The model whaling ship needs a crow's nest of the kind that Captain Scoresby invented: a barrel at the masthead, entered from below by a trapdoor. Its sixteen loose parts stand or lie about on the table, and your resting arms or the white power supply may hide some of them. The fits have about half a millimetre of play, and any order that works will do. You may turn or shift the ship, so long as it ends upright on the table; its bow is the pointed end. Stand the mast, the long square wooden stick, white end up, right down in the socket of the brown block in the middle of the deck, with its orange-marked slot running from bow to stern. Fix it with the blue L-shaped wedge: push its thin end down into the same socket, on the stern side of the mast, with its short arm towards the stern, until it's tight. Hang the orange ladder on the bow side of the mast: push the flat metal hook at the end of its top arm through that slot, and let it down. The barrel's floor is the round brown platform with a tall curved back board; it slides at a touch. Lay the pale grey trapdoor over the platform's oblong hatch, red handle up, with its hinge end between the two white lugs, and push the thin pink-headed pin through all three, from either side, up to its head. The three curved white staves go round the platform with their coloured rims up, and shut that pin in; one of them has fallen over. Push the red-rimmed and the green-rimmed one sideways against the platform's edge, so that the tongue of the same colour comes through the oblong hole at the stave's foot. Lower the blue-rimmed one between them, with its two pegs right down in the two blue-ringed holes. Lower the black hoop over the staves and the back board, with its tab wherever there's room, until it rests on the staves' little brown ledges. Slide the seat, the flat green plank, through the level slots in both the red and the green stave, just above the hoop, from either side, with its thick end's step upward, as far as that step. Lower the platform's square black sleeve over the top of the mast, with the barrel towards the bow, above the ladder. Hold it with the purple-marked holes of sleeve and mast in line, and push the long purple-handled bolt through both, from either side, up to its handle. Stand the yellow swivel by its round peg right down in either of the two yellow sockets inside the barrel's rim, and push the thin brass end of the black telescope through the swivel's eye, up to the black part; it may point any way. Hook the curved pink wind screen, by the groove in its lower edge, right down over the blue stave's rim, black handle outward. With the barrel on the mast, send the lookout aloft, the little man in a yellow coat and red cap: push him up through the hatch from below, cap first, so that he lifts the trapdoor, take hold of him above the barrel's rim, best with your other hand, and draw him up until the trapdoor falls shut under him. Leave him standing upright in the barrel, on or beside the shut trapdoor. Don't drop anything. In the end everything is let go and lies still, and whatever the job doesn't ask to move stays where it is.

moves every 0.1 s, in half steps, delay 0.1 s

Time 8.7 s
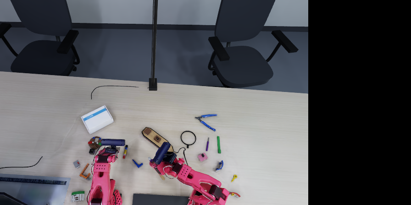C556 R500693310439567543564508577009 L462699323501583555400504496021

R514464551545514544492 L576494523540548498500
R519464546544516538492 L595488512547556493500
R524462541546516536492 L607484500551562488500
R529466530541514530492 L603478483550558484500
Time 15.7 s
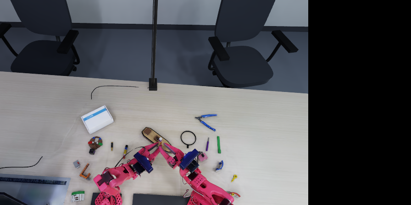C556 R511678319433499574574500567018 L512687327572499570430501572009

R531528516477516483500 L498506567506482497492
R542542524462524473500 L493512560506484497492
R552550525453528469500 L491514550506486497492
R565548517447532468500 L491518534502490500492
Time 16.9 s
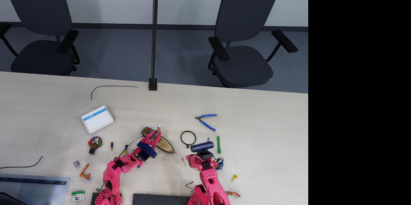C556 R543699316490587548598499521018 L511692341561497579421501562009

R506500497
hold
hold
L500504500
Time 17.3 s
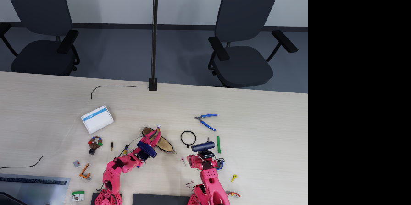C556 R543699316491588547598499520018 L511692341561497579421501561009

L500506500498500502492
L502510498
L503512495498502502492
L505514495
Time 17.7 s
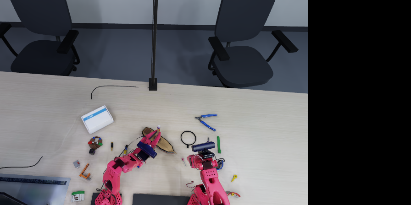C556 R543699316491588546598499520018 L511694341561498579421500561009

L506508497
L504508497498502500492
L502504498
hold
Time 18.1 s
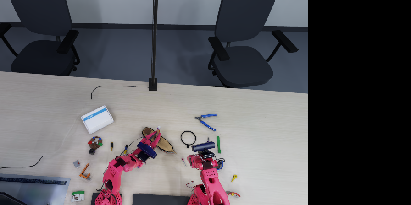C556 R543699315491588546598499520018 L511695341561499579421500561009

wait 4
L502502500500500498492
L502508500
L502510500
L502506500
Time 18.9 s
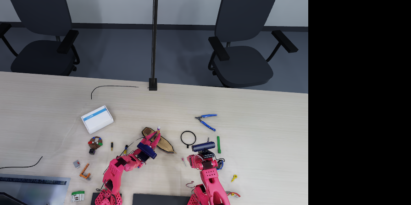C556 R544699315491588546598499520018 L511697341561499579421500561009

L502508500
L502514500
L502512500
L502510500
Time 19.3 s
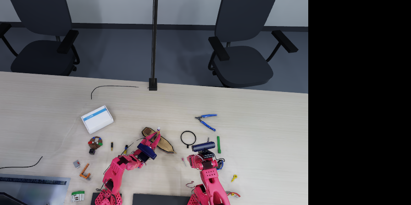C556 R544699315491588546598499520018 L511698341561499579421500561009

L502514498
L502512498
L502512498
L502514498
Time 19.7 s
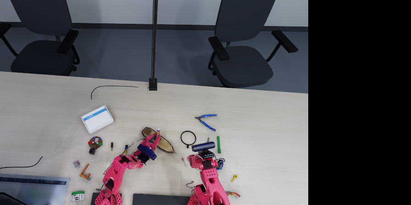C556 R544699315491588546598499520018 L511701341561498579421500561009

L502510498
L502512498494500503492
L499516496492500503492
L499516494493500505492
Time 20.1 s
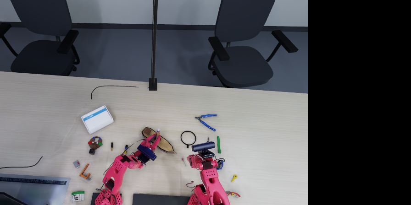C556 R544699315491588546598499520018 L511702341561498579421500561009

L499518494493500505492
L499516496493500505492
L499516496493500505492
L499514496494500503492
L499514494494502503492
L499512494495500505492
L499514496495500505492
L499514496494500503492
L499512496494500503492
L499510496
L499510496
L499508496
L499508496
L500506498
L500506498
L500506498
L500506498
L500504498
L500504498
L500500500
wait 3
L500500500500500500514
L500500500500500500509
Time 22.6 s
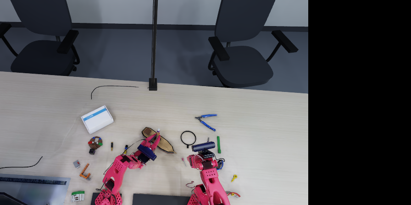C556 R544699315491588546598499520018 L511703341561501579421500561011

L500500500502500500506
L504464514514498488500
L501474510511498492500
L501480508509498495500
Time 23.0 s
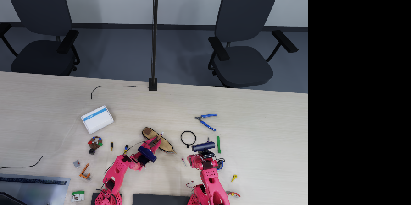C556 R544699315491588546598499520018 L511707340562508578422501562018

L501488504506500497500
L502492502
L499490504504498497500
L493484509
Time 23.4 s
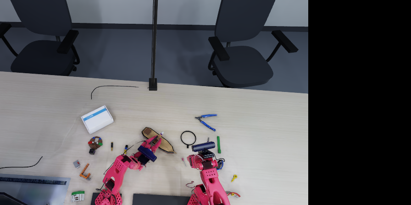C556 R544699315491588546598499520018 L511705340562505578422501562018

L493486505502496498500
L490494501
L484496488
L478498477500498500500
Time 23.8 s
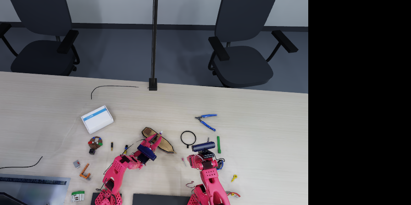C556 R544699315491588546598499520018 L510701340561501579421501561018

L482504472499500504500
L486506472495502509500
L493510477486504516500
L499516482475504524500
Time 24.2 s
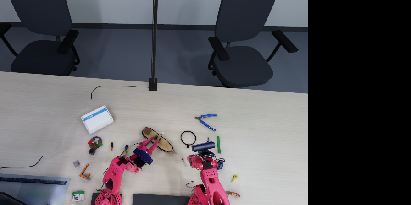C556 R544699315491588546598499520018 L507701336561505579421500561018

L499520478470506531500
L496518472470508533500
L487520466471508535500
L482522458469508535500
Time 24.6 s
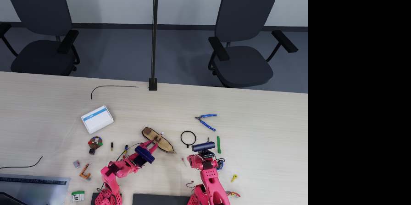C556 R544699315491588546598499520018 L506704331559535572423497564018

L474526449469508535500
L470524446469510535500
L463528443469510537500
L459526441473510534500
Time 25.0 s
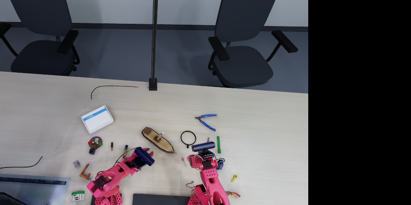C556 R544699315491588546598499520018 L500708321551564558428495569018

L461524445476508530500
L467520454479508523500
L475516467485506518500
L482512476490506514500
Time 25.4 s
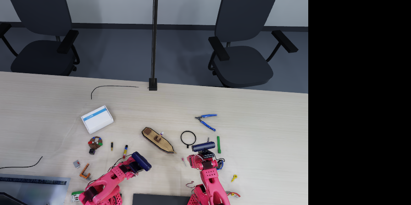C556 R544699315491588546598499520018 L493711312541579546431494572018

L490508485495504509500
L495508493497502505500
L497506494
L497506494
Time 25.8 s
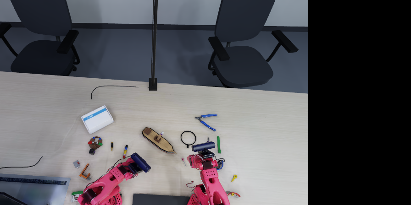C556 R544699315491588546598499520018 L492711311540581544432494573018

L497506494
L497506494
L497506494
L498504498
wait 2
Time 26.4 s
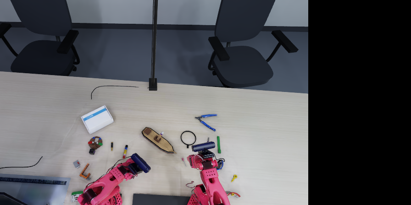C556 R544699315491588546598499520018 L492712311539582543433493574018

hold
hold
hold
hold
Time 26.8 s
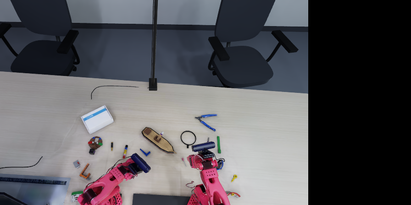C556 R544699315491588546598499520018 L492712311539582543433493574018

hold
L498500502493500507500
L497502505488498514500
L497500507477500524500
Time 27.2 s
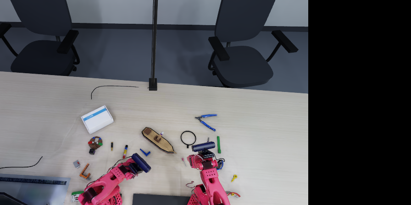C556 R544699315491588546598499520018 L491713310534586538434493575018

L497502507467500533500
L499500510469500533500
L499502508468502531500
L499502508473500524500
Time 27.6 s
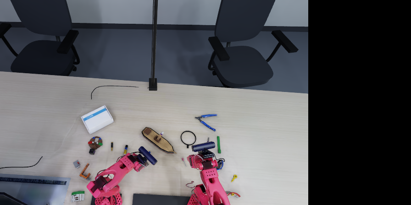C556 R544699315491588546598499520018 L490715310508599511437497577018

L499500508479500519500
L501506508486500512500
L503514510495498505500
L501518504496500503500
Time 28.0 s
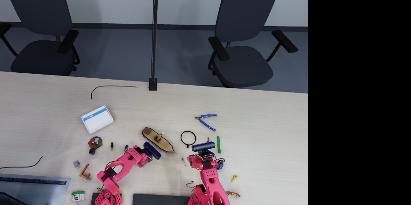C556 R544699315491588546598499520018 L490716311498600501437499578018

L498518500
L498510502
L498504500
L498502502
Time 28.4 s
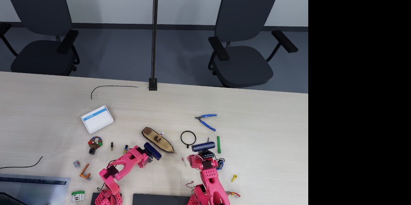C556 R544699315491588546598499520018 L490718311499600501438499578018

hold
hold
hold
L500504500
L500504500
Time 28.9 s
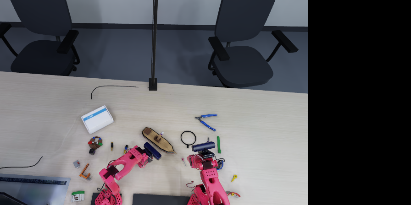C556 R544699315491588546598499520018 L490719311499600501438499578018

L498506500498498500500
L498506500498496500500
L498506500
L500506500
